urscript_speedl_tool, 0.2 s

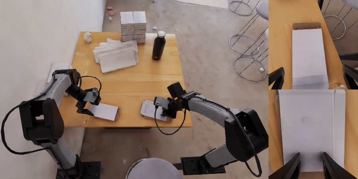R 180 794 296, -34 94 9, 27 1 96, 39. L -201 730 303, 54 82 -19, -26 -5 -96, 97. Camera 818, 1 87 49, 100 -1 0

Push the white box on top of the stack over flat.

speedl(in_tool([0.000, -0.002, -0.001, 0.00, 0.00, 0.00]), a=5) # right
rq_move(156) # right
speedl(in_tool([-0.011, 0.003, 0.021, -0.02, 0.01, 0.00]), a=5) # left
rq_move(0) # left
